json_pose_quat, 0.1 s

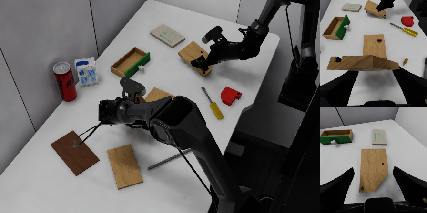R 334 -271 55, 76 -21 -61, -27 -96 0, 99. L 398 78 66, -4 -67 -74, -100 5 0, 88. Camera -14 731 1023, 30 -57 -77, -89 -46 0
{"right": {"position": [0.334, -0.271, 0.055], "rotation": [0.061, 0.890, -0.120, 0.435], "gripper": 0.099}, "left": {"position": [0.398, 0.078, 0.066], "rotation": [0.260, 0.643, -0.677, 0.245], "gripper": 0.088}}

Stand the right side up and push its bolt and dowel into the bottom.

{"right": {"position": [0.340, -0.274, 0.051], "gripper": 0.100}, "left": {"rotation": [0.261, 0.643, -0.677, 0.246], "gripper": 0.081}}
